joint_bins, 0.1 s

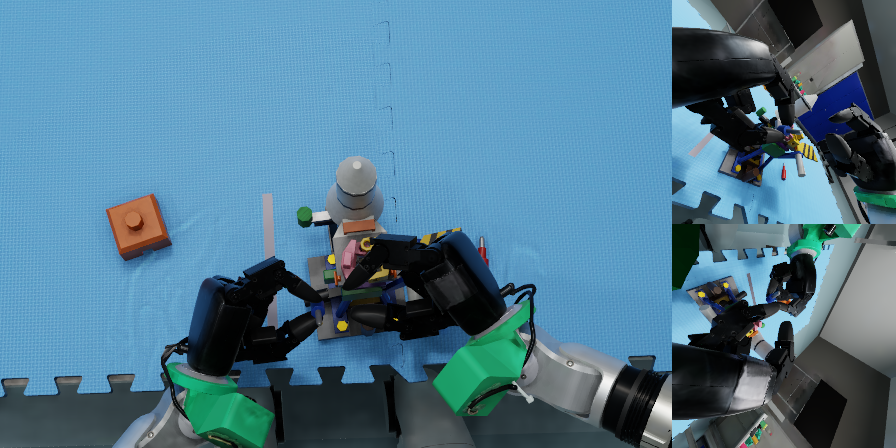R joints -36 -59 66 -17 22 -12 -41, 260 -2 215, -1 94 -33, 79 21 57, 19, tips -2 69 133, -2 96 131, -43 38 56. L joints -14 41 -47 8 -6 -32 36, 266 35 157, 21 -93 -29, -78 2 -63, 11, tips 11 -78 130, 11 -92 130, -37 -38 67. Camera 79 29 1040, 29 -2 -96, -7 -100 0

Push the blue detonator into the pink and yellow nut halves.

128 128 128 128 128 128 128 65 128 128 128 128 128 128 128 128 128 128 125 128 131 126 124 128 0 128 128 128 128 128 128 128 128 128
